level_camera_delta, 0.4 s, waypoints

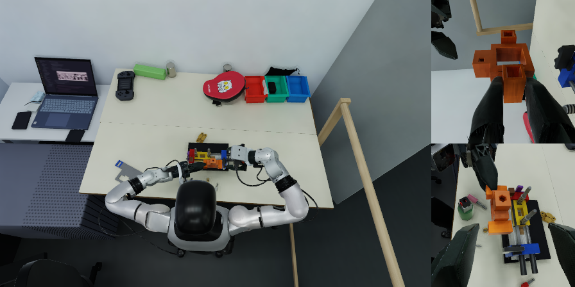R 66 847 394, -77 59 23, 11 -24 97, 61. L -29 920 394, 96 5 27, -7 100 5, 17. Camera 1126, 2 88 48, 100 -2 0

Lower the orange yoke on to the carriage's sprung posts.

R500500500500500500499 L513481509514506506483
